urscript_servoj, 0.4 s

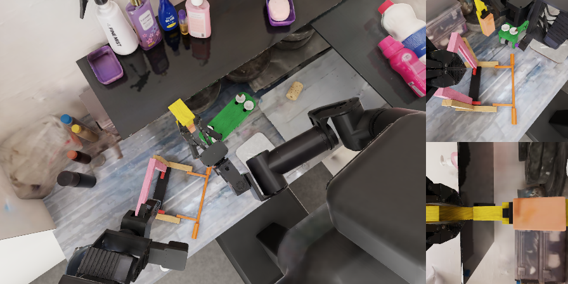R joints -31 -12 90 -87 160 14 81, 422 96 260, 99 9 12, -9 100 0, 24. L joints 94 67 72 -139 -24 -17 -45, 263 298 250, 29 -30 -91, -63 66 -42, 0. Camera 188 155 950, 18 -12 -98, -56 -83 0
servoj([-0.5363, -0.2037, 1.5727, -1.5249, 2.7971, 0.2381, 1.4188]) # right
rq_move(196) # right
servoj([1.6387, 1.1648, 1.2632, -2.4299, -0.4193, -0.2956, -0.7803]) # left
rq_move(255) # left

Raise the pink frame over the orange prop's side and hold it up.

servoj([-0.5442, -0.1875, 1.5595, -1.4790, 2.7847, 0.2653, 1.3919]) # right
rq_move(255) # right
